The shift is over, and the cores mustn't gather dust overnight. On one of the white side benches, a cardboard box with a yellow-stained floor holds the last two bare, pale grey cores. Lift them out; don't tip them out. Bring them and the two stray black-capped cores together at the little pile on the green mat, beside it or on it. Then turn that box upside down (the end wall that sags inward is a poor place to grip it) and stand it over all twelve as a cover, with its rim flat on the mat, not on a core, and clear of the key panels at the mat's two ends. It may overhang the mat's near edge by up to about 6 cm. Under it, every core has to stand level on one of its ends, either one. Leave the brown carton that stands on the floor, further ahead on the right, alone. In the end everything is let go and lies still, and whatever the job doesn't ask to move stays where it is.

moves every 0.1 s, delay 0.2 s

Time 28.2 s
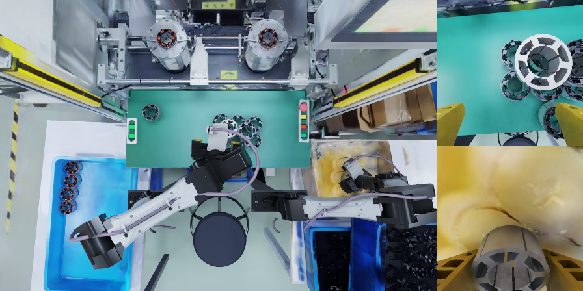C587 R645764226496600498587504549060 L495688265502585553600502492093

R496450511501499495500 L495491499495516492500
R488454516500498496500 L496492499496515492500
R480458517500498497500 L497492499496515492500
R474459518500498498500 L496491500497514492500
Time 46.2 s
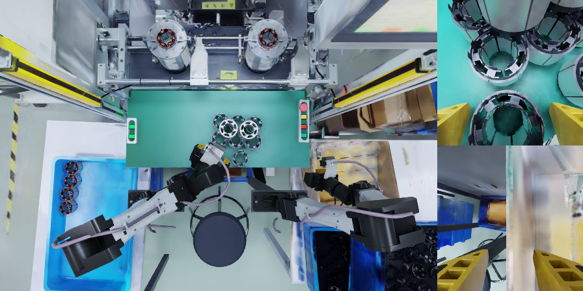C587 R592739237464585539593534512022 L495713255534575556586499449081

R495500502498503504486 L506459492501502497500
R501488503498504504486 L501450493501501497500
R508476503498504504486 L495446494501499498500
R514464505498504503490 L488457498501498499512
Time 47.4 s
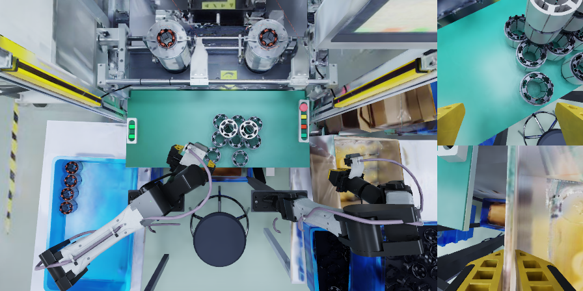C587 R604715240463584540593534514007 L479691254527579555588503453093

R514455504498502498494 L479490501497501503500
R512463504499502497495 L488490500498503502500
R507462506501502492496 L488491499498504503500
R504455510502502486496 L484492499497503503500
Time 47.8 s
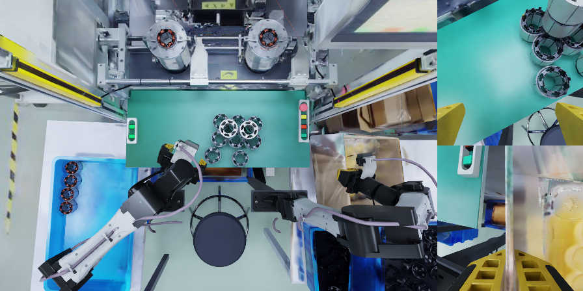C587 R606706240460582540591539512005 L472690255523581554589505455093

R502444512503502482496 L480492499497502504500
R505452513504501482496 L488492499498503502500
R502453512505502482496 L488492499498504503500
R496452511506503483496 L484492498497503503500
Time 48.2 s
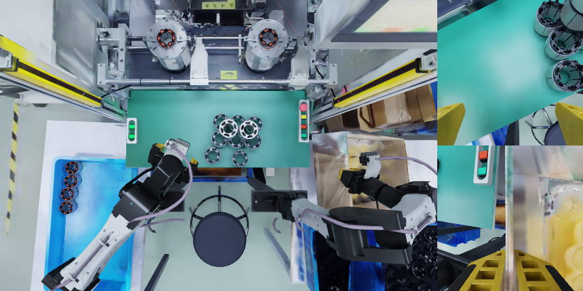C587 R603696241466585540594533509005 L464689255517583553590509458093

R489446512506503482496 L480492498497502504500
R493453511507502483496 L487492498498503502500
R491455510507502484496 L488492498498504503500
R487454509507503484496 L485492498498503503500
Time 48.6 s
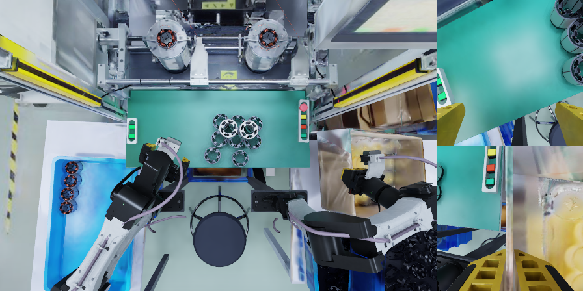C587 R599686242475587542597524507005 L458689256512585552591512460093

R483449508507504482496 L480492498498502504500
R488454508507503483496 L487492498499503502500
R489454507508504483496 L487492498499504503500
R487452506509505483496 L485492497498504503500
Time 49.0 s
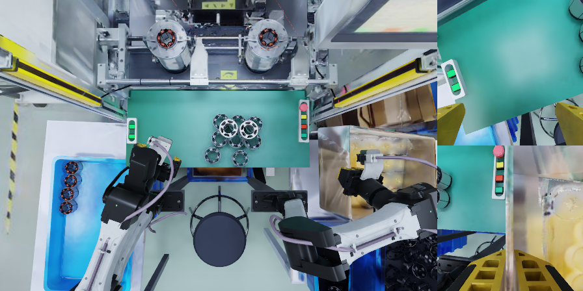C587 R592677243484588545599516504005 L450689256506586550592515463093

R482446504510507481496 L481492497498503504500
R487450505510505481496 L488492498499504502500
R488449505511505481496 L487492497499504503500
R486448504512506482496 L484492496498503503500
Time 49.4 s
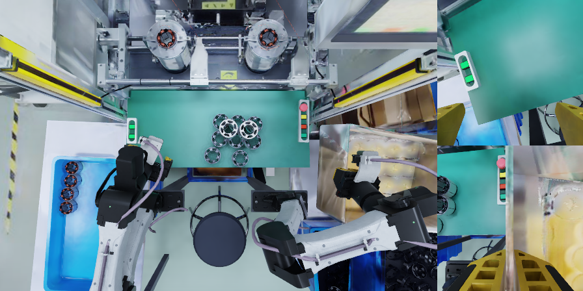C587 R585666243497587550600505496005 L442689255500587549592519465093

R481444503514507481496 L479491496498502504500
R480439503517508480496 L477491497498503504500
R480438502518508480496 L476492496497503505500
R482444502517507483496 L481494497497504504500
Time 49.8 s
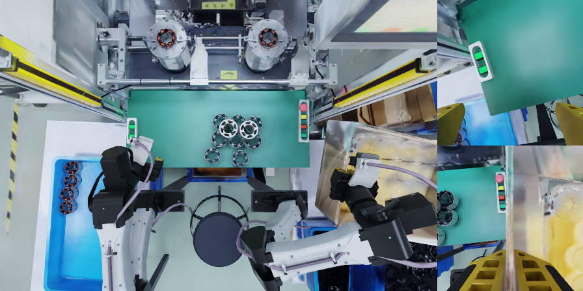C587 R580656244511581557599495488005 L433688254493588547592524470093

R482445501519508486496 L479494496497505504500
R482442500522509486496 L474493495497504504500
R487450499518508487496 L481493497498505503500
R484448499521507489496 L480493497498505504500
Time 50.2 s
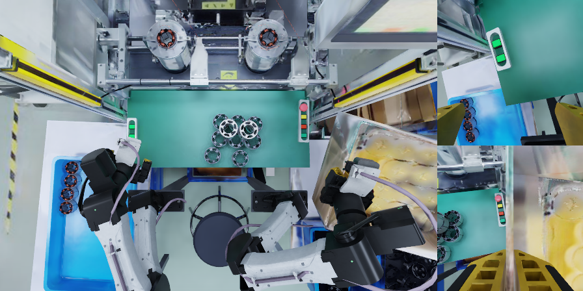C587 R573645244521572567597490479005 L424687252486589544592528473093

R483446497523509491496 L474492497499504504500
R482442496526510493496 L466491496499503505500
R478440498528506494496 L465490496499504506500
R474441500529502495496 L466490495499505506500
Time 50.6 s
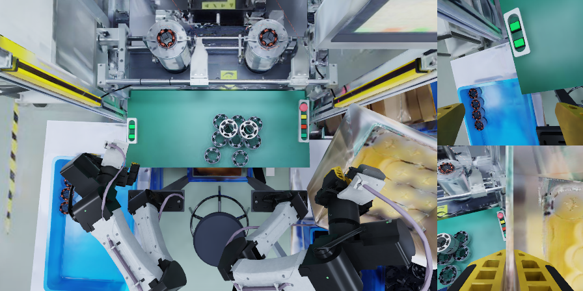C587 R569635245530557577594498465005 L412687249478589539591533477093

R473442499529501498496 L465490495500505506500
R473444496528502502496 L464490494500506506500
R473444494528502504496 L465491494501506505500
R472442493527500505496 L465490494501506505500
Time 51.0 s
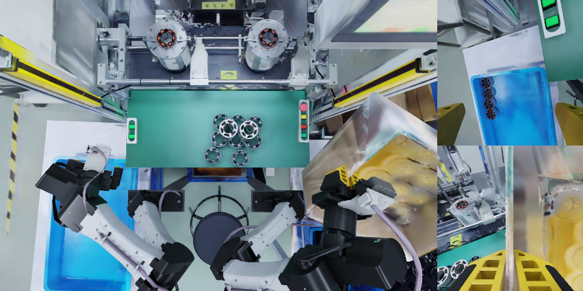C587 R566625246531539587592510462005 L400686245470588536590539479093

R471441491527499505496 L465490494501506506500
R470441490527499506496 L464490494502506506500
R471442488525499506496 L466491493502505505500
R473453487520499502496 L478491498502506503500
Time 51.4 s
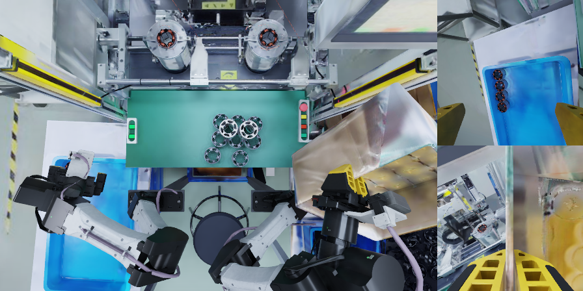C587 R562614247529523593587533464005 L387686240465587534588544480093

R475454487518499502496 L490491504503506502500
R476455486517499501496 L497491508504506501500
R476454486517499500496 L498492508504504501500
R479461488514499497496 L499492508504504500500
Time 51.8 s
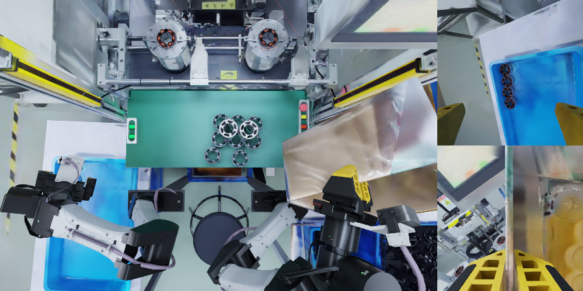C587 R559605247527512595580552471005 L380686237462586534586546478093

R481465488512499497496 L499493508503503500500
R483467488510499497496 L499493508503503500500
R484466488510500496496 L500495506503502499500
R485467489510500495496 L501497505
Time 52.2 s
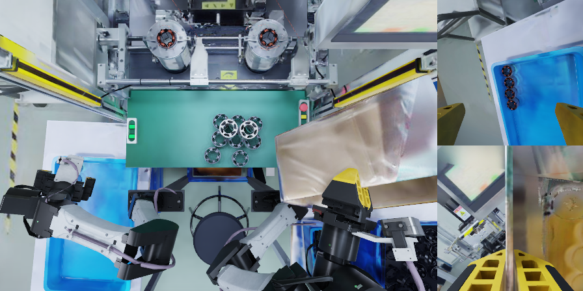C587 R556599246525505597575562477005 L379684238462585536585548477093

R487470489510501495496 L502499503
R487469489510500495496 L502500501
R486469489509500495496
R487471489508501494496
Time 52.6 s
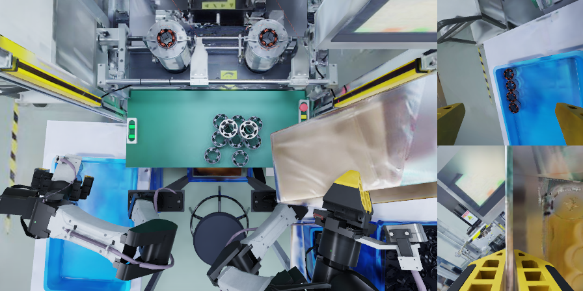C587 R554596245525502597571567481005 L379683239463585538585548477093

R488474489507501492496
R489478490507501491496
R489479490506501491496
R490479490506501490496
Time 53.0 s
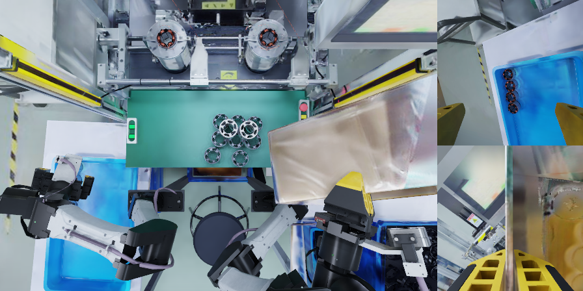C587 R554594245524500597569570483005 L380683239463585538585547477093

R490480490506501490496
R491482491505502491496
R494489493503502494496
R497495495502502496496
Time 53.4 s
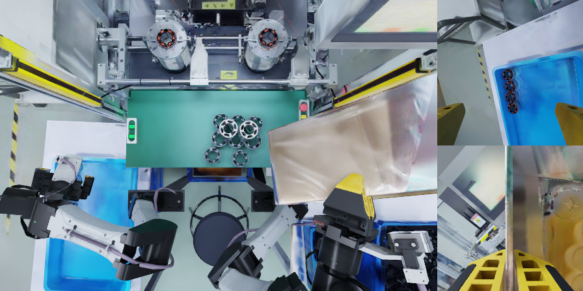C587 R552590244523495597573567486005 L380683239463585538585547477093

R500499497501502497496
R499499497500502498496
R499501498
hold
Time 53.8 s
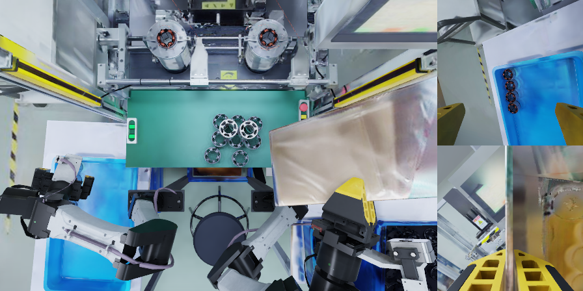C587 R551588243524493597574566486005 L380683239463585538585547477093

hold
hold
hold
hold
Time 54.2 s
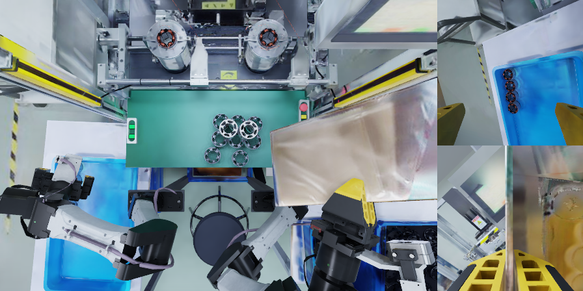C587 R551589243524493597575565486005 L380683239463585538585547477093

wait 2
R495488497504498507496
R492477494508496514496
R491470492511494521496
R495472495510491527496
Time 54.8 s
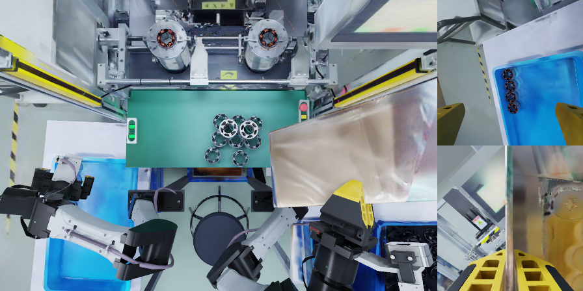C587 R549587242524492597574566487005 L380683239463585538585547477093

R501478498506489531496
R505483499504488532496
R505489500502486531496
R504491501500485529496
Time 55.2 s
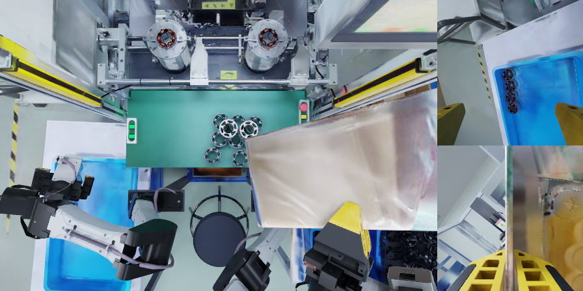C587 R542577236515484598563578503005 L380683239463585538585547477093

R503494504499483527496
R503496508498481525496
R504499513496480524496
R504501518495480523496
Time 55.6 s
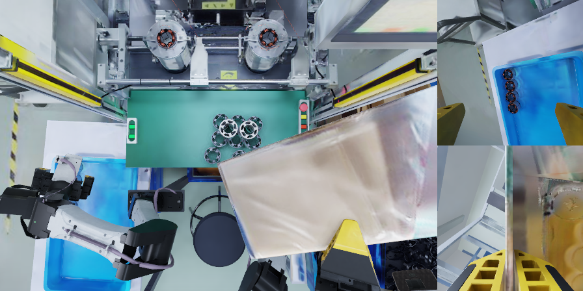C587 R538573231495482598541589518005 L380683239463585538585547477093

R504504525493480523496
R503507530492479522496
R499508532491478521496
R495509533491478521496
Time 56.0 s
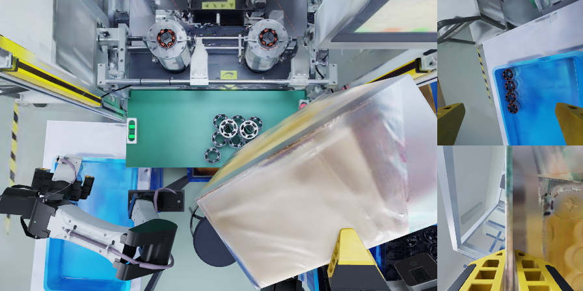C587 R536571232473478594523593529005 L380683239463585538585547477093

R491510535491479520496
R487511537490478519496
R480515537489476519496
R474517538488474518496
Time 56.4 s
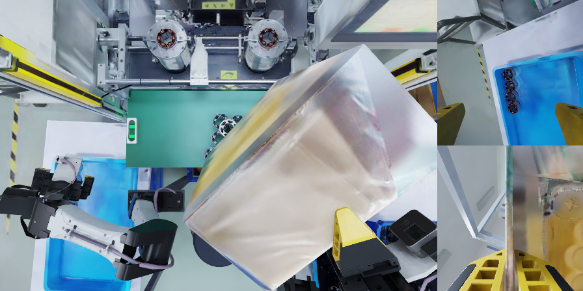C587 R533570239455473585506594533005 L380683239463585538585547477093

R471521541487476517496
R472523547485481516496
R474525551485486515496
R473527550485486514496
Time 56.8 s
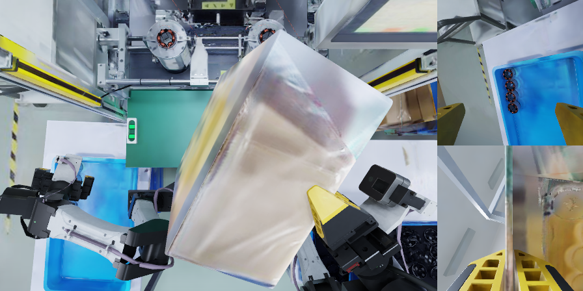C587 R523572246433466566485593532005 L380683239463585538585547477093

R471530545485485514496
R471531541485485514496
R470533536485484513496
R471535533484484513496
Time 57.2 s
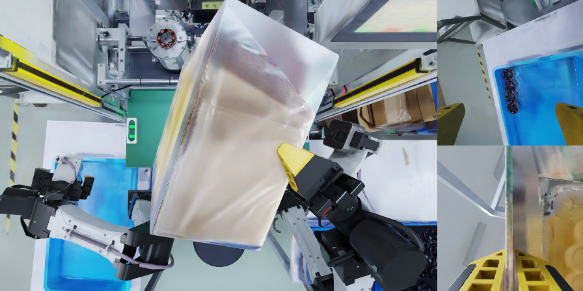C587 R515577258428460557472592529005 L380683239463585538585547477093

R472540529485485512496
R473545527485486511496
R476547519487487510496
R479548514488488509496
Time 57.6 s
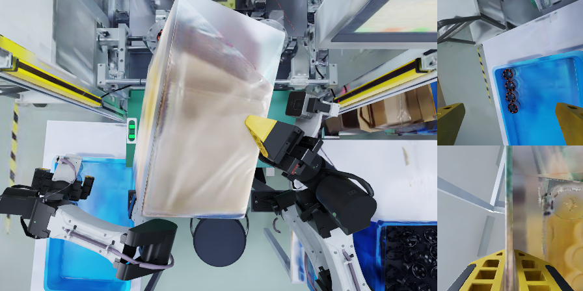C587 R505587267424455547461589522005 L380683239463585538585547477093

R483550510489490508496
R486552508490492506496
R490553507490494505496
R492555508489495504496
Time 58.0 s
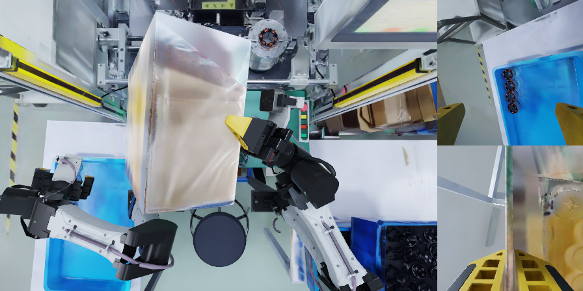C587 R500597268422450538454586522005 L380683239463585538585547477093

R492562514486496501496
R491568519482497498496
R490559523480497497496
R490562524479498496496
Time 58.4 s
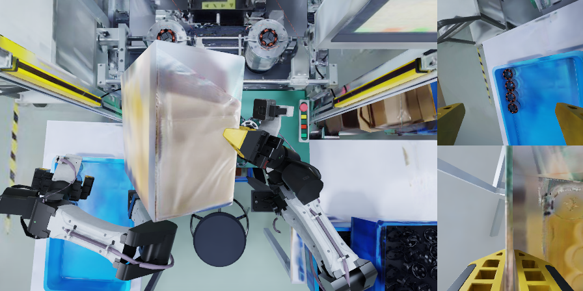C587 R500606263424441528448580530005 L380683239463585538585547477093

R488567527477498494496
R488571529476498493496
R487566531475498493496
R486563532473498492496
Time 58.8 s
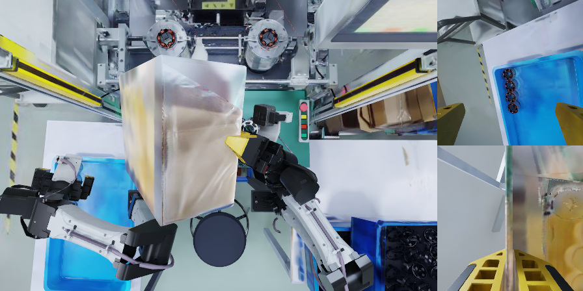C587 R501609260426438525447578534005 L380683239463585538585547477093

R486561533472498492496
R486566533472498491496
R486566533472498491496
R485566533472498491496
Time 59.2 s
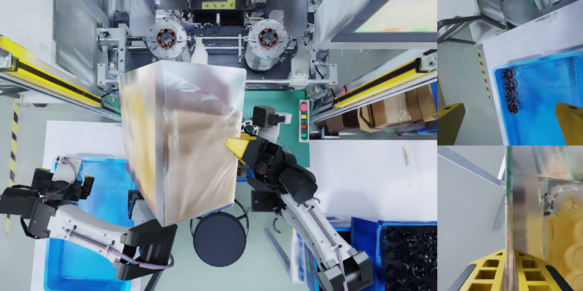C587 R501610260426437523446577535005 L380683239463585538585547477093

R485564534471498491496
R485564535471498491496
R485564535471498491496
R485564535471498491496
